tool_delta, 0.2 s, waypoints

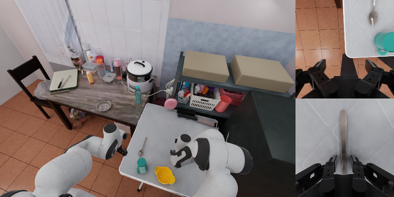R 278 1162 442, 0 100 0, 97 0 -24, 30. L -181 980 398, 0 100 0, 94 0 -35, 85. Camera 1188, 2 72 69, 100 -3 0

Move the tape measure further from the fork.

R500500493500500500501 L500500500
